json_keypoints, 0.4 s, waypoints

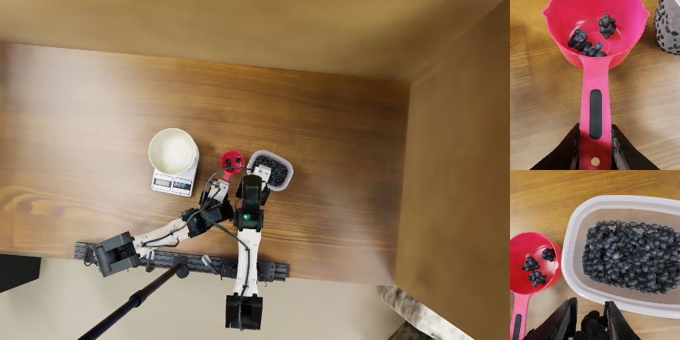R 324 -242 116, 52 -1 -85, -21 -97 -12, 18. L 286 -124 39, 64 -17 -75, -28 -96 -1, 20. Camera 271 -250 1342, 7 1 -100, 10 -99 0
{"right": {"points": [261.7, -240.7, 218.6, 328.4, -223.3, 118.5, 320.4, -260.6, 114.1]}, "left": {"points": [209.1, -103.5, 129.1, 280.4, -143.4, 39.0, 291.4, -105.1, 39.6]}}

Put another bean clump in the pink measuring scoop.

{"right": {"points": [358.4, -182.1, 226.3, 393.4, -149.8, 114.5, 376.7, -183.1, 106.2]}, "left": {"points": [209.0, -103.6, 129.1, 283.3, -133.8, 39.3, 288.8, -114.6, 39.6]}}
